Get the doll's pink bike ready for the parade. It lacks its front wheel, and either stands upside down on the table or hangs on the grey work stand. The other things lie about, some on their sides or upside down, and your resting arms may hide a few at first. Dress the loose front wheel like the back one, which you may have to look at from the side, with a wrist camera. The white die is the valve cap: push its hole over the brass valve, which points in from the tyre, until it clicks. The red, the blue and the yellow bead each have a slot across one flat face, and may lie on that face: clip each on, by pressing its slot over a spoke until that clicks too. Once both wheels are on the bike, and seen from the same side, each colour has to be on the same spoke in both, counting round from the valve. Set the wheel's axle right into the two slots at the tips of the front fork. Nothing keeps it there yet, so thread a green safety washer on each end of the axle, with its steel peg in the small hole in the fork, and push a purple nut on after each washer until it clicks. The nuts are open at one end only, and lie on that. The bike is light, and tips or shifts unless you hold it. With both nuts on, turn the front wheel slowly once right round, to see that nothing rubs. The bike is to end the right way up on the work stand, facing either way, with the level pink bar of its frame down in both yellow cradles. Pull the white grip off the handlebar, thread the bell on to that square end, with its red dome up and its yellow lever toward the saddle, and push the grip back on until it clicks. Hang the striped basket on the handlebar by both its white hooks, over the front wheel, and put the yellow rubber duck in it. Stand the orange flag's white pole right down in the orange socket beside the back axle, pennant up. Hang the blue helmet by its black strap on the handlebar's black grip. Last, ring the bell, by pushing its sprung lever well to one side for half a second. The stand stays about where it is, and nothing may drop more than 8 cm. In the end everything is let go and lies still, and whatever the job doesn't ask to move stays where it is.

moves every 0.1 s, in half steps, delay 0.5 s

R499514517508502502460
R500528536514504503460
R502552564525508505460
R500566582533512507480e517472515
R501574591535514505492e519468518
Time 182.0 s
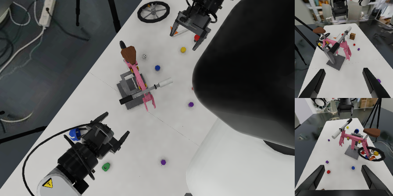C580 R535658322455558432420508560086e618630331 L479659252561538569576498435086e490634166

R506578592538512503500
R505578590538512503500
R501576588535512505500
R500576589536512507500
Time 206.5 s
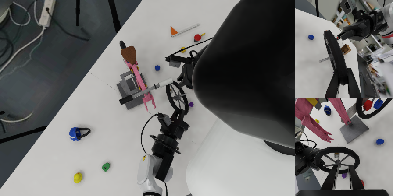C580 R538695297450578463506546589025e631638299 L539699267536509593568429481016e505642165

R521544606529484471500e450478577
R520540602527486472500
R511528570518488481500
R505518550513492487500
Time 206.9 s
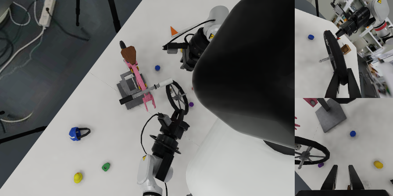C580 R545706324477595481503520598025e622637317 L539699267536509593568429481016e505642165

R504510524507496493500e485490520
R501502509e496490515
hold
hold
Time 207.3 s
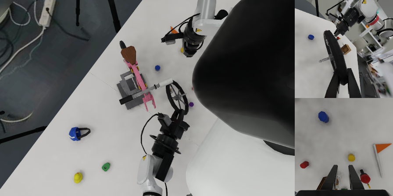C580 R549715343497600497494503600025e613634329 L539699267536509593568429481016e505642165

hold
hold
hold
hold
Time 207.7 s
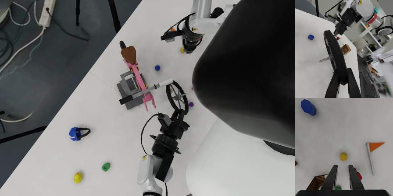C580 R550716347500600500493500600025e611634331 L539699267536509593568429481016e505642165

R503518501500500500516
R507534503500502500516
R506546501500502500509
R502550499
R499544498
R499534498e484506498
R498518501e491502504
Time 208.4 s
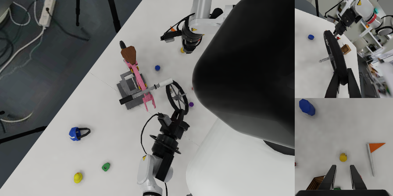C580 R550719347500600500493500600039e610634331 L539699267536509593568429481016e505642165

R502506499
hold
hold
hold
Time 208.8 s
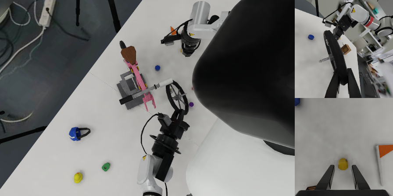C580 R550728347500600500494500600040e607637329 L539699267536509593568429481016e505642165

R500500500500500500460
R500500500500500500460
R500500500500500500475
R500500500500500500477
R500500500500500500477
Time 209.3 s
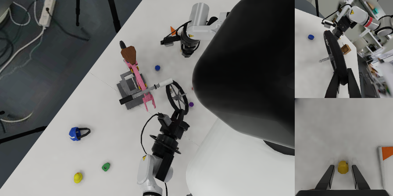C580 R550729347500600500494500600040e607637329 L539699267536509593568429481016e505642165

R500500500500500500477
hold
hold
hold
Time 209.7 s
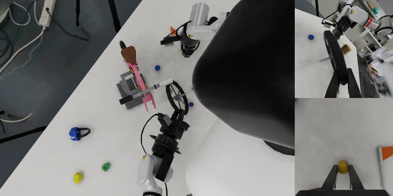C580 R550729347500600500494500600024e607637329 L539699267536509593568429481016e505642165

hold
R500478500
R500458500
R493438476494502513490
R489426447487506523490
R487426422482508534490
R483430410479510541490
R484440397476510543490
R483446396475512546490
R482460387475512548490
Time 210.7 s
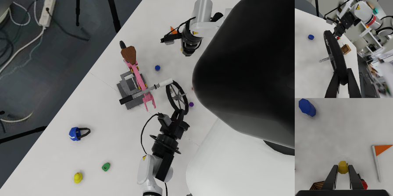C580 R549717341491600496495504600024e615633329 L539699267536509593568429481016e505642165

R480474384473512549490
R481490390472512545490
R485502399475512541490
R492508426481510529490
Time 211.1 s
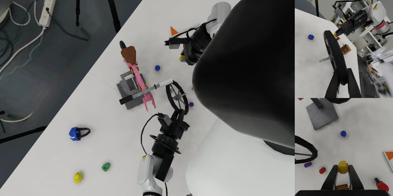C580 R544703321459589482498519598024e630630320 L539699267536509593568429481016e505642165

R494508448486508519490
R496504476494504509490
R502504492
hold
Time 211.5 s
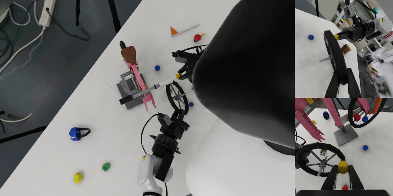C580 R539699299429565472495535594024e638629307 L539699267536509593568429481016e505642165

hold
hold
hold
R493506497
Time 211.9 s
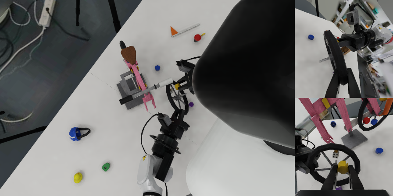C580 R538700293423557471495540592024e639630303 L539699267536509593568429481016e505642165

R487512494497500499490
R484510494
R487508494
R488508493
R488508493
R487508494
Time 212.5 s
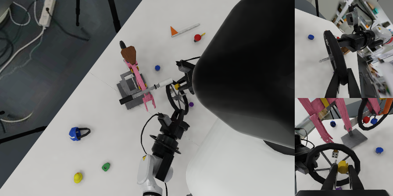C580 R537701292424558471495540592024e638630303 L539699267536509593568429481016e505642165

R488506496
R492504498
R496500498
hold
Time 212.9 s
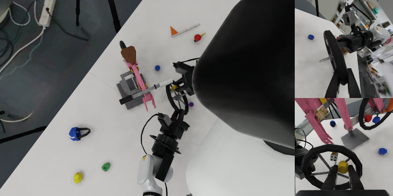C580 R535703291424557470495541591024e636632302 L538699267536510593568429481016e505642165

hold
R497500499500500500514
R497500499500500500506
hold
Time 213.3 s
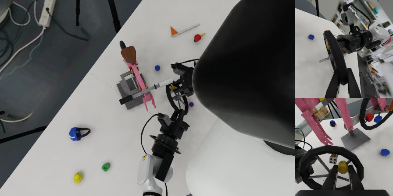C580 R533704291424557470495541591024e635634302 L538699267536510593568429481016e505642165

hold
hold
hold
hold
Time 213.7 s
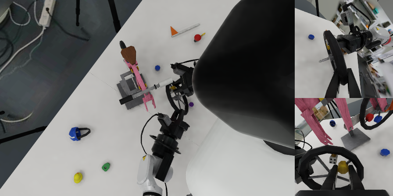C580 R533704291424557470495541591028e635634302 L538699267536509593568429481016e505642165

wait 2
R516488506
R531478513
R548476518505490497500
R559476516513480494500
R550498510527460489500
R540522502538442484500
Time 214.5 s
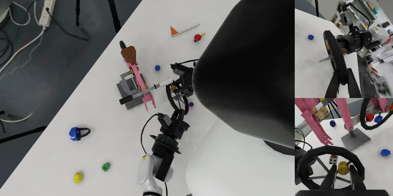C580 R533704291424557470495541591029e635633303 L539699267536509593568429481016e505642165

R530528502542434484500
R530528502540434485500
R528528503540436485500
R528528503543436485500
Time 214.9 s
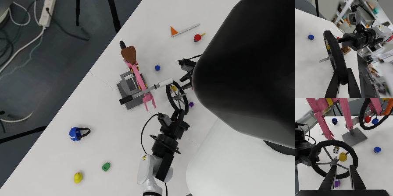C580 R544700294431564465483532593029e639626309 L539699267536509593568429481016e505642165

R527528501542436487500
R530528502540436485500
R530528502540434485500
R529526500540436485500
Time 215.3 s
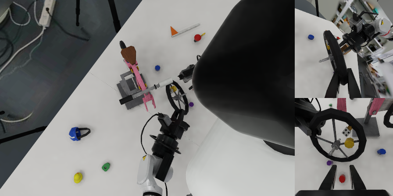C580 R551707295458582462442509581029e634625321 L539699267536509593568429481016e505642165

R525524498536442486500e462532497
R522520497532448486500
R516516499522462490500
R512512497516472494500
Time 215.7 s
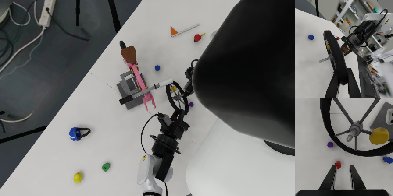C580 R556712296481595474415497552029e627628325 L539699267536509593568429481016e505642165

R506506498508486497500
R505502497e492500506
hold
R504500499
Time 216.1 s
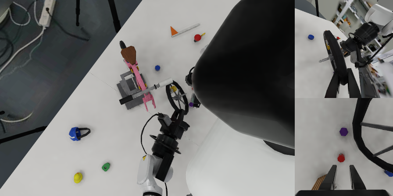C580 R562717297498600497401498511029e619634326 L539699267536509593568429481016e505642165

hold
hold
hold
hold
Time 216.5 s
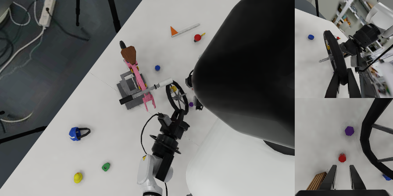C580 R562718297499600500400499505029e617635326 L539699267536509593568429481016e505642165

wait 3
R499518503502500499511
R499536503502500499511
R498546501500498500506
R498548501
R498542501
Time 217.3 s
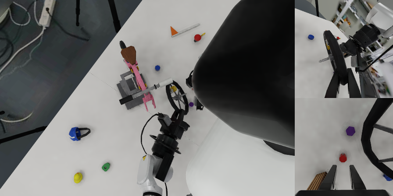C580 R563718297499600500400499505029e617635326 L539699267536509593568429481016e505642165

R497534499
R496518498e488504503
R497506499e490500507
hold
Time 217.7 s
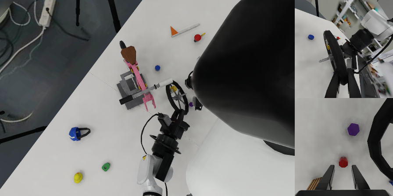C580 R563725297500600500400500504040e615637325 L539699267536509593568429481016e505642165

hold
hold
R500502500500500500461
R500500500500500500461
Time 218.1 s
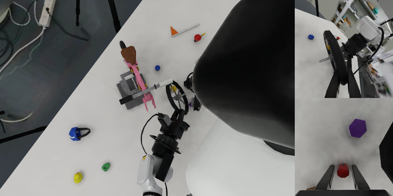C580 R563731297500600500400500504040e614638324 L539699267536509593568429481016e505642165

R499500498500500500476
R499500498500500500477
R499500498500500500477
R499500498500500500477
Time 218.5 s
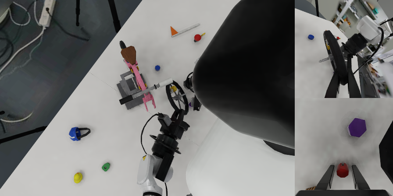C580 R563731297500600500400500504025e613638324 L539699267536509593568429481016e505642165

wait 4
R500478500
R500456500
R514444467493500519490
R529444432487500535490
R535446405480496549490
R521444395476496562490
R484442415473496564490
